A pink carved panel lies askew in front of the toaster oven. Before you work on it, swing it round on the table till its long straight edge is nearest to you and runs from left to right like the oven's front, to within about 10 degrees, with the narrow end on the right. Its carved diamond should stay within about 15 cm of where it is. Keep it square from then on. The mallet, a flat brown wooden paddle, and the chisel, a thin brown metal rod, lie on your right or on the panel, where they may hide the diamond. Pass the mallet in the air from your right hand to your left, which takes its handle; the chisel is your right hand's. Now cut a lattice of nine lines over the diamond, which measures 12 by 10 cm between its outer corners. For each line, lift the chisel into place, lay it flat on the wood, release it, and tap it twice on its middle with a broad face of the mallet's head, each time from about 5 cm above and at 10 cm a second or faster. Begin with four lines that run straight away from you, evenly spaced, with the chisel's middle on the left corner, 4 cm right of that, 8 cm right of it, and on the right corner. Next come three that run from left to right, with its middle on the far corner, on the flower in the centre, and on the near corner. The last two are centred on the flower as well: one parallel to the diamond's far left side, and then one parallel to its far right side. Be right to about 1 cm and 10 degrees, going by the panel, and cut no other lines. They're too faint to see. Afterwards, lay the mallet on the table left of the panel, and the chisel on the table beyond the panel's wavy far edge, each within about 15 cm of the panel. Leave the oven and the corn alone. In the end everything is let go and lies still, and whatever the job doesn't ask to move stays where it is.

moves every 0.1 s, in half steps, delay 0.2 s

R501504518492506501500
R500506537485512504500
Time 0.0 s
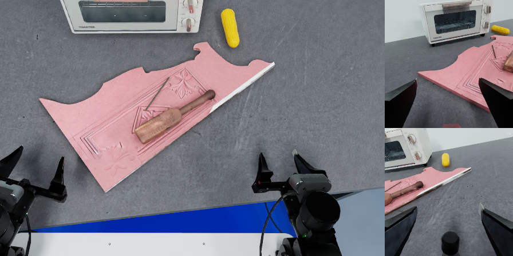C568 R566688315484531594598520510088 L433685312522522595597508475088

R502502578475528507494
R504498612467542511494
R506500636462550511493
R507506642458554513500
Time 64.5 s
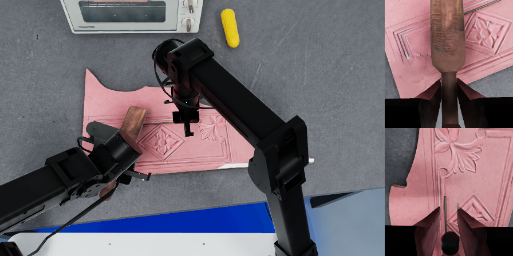C568 R519695343501600498507497400023 L485696313512590541596500472021

R525490503503494500500 L509526502496492505490
R509494502 L496606495491496508490
R502496501 L488602489488498509490
R502496501 L496542492494500501490
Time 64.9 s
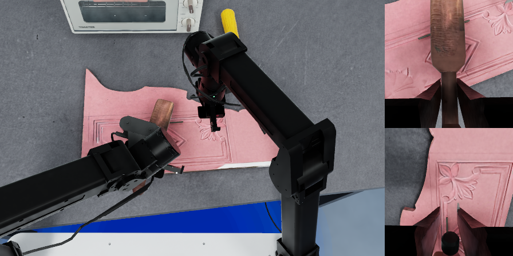C568 R524694344501600498508498400023 L490703313509591540597501475021

R502496501 L501474498
R502496501 L496448495
R502496501 L494430495
L492428494
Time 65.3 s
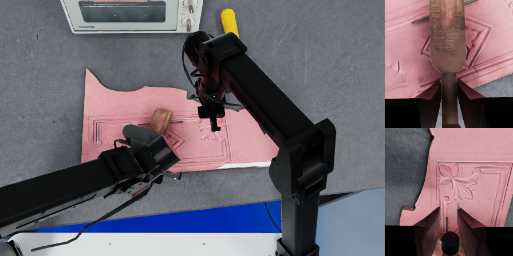C568 R524694343501600498509498400023 L490701314511591539597500474021

L489518492490498507490
L489602492486498509490
L488600489487500508490
L496544489493500502490
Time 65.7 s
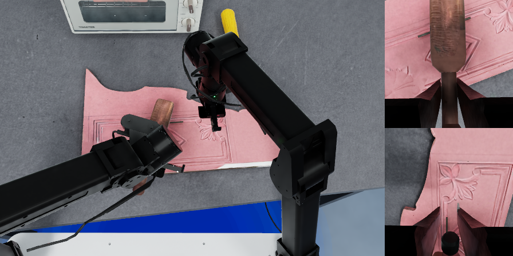C568 R524693344501600499509499400023 L490701314509592538597501475021

L502474497
L496448495
R470506497 L456440489
R442514494 L415452484
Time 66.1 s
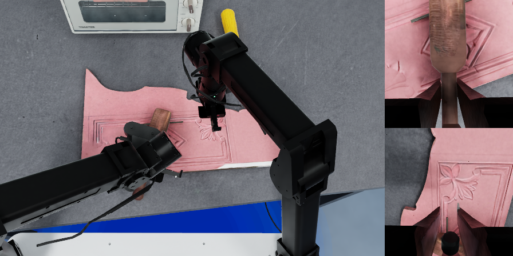C568 R524693344501600499509499400023 L490701314509593536597500475021

R393530490 L361482476495500506490
R365540487 L337500471494502505490
R379538485 L365508474494504505490
R411530486 L410506481496506502490
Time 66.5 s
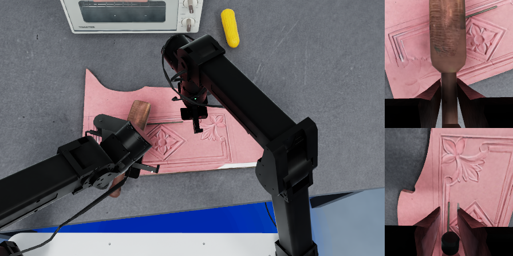C568 R506697343501600501512500401023 L469694312509593536597499477021

R462516494496506499500 L462506484496506499490
R492510497497506498500 L487506488
R502504497 L502506491
R503504500 L502506491
